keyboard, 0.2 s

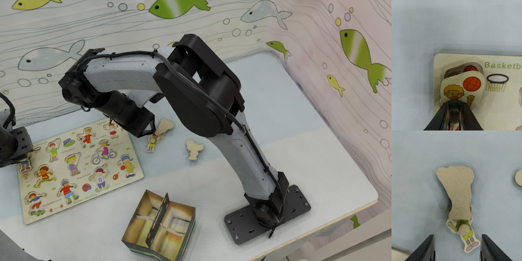R -125 642 418, 34 92 21, 75 -12 -66, 39. L -441 678 345, -13 98 17, 89 4 46, 11. Camera 709, 0 85 53, 100 0 0

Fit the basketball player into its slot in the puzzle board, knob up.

R> d7 f11 w4 k1 j1 x1 L> f2 s1 z14
